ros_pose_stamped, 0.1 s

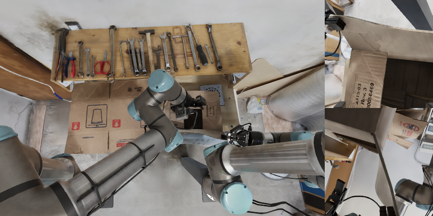R 233 -339 252, 12 99 1, -95 12 -30, 4. L 366 -192 300, -15 -51 -85, -7 86 -50, 88. Camera 216 -36 1024, 22 -1 -97, -5 -100 0
right_pose: {position: {x: 0.2335, y: -0.3391, z: 0.2523}, orientation: {x: -0.542, y: 0.450, z: 0.385, w: 0.597}}
right_gripper: {position: 0.0040}
left_pose: {position: {x: 0.3660, y: -0.1919, z: 0.2996}, orientation: {x: 0.014, y: -0.962, z: 0.261, w: 0.083}}
left_gripper: {position: 0.0876}

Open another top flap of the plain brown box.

right_pose: {position: {x: 0.2322, y: -0.3388, z: 0.2521}, orientation: {x: -0.544, y: 0.448, z: 0.383, w: 0.598}}
right_gripper: {position: 0.0000}
left_pose: {position: {x: 0.3623, y: -0.2361, z: 0.2443}, orientation: {x: 0.020, y: -0.954, z: 0.280, w: 0.101}}
